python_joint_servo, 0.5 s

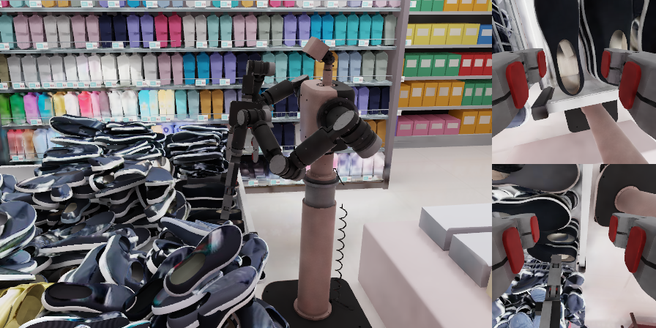R joints -23 110 -145 95 57 -122 2, 353 -88 355, 10 18 -98, -99 2 -10, 106. L joints -134 -105 144 -90 -26 114 -58, 440 144 215, 16 -13 -98, -20 -98 9, 86. Camera 525 1774 1015, -10 -93 -34, -99 10 0
right.servo_j([-0.405, 1.913, -2.530, 1.666, 0.987, -2.124, 0.043])
right.gripper.move(0.106)
left.servo_j([-2.339, -1.836, 2.515, -1.564, -0.459, 1.982, -1.012])
left.gripper.move(0.086)

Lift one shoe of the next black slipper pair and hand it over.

left.servo_j([-2.189, -1.849, 2.663, -1.635, -0.234, 1.987, -1.261])
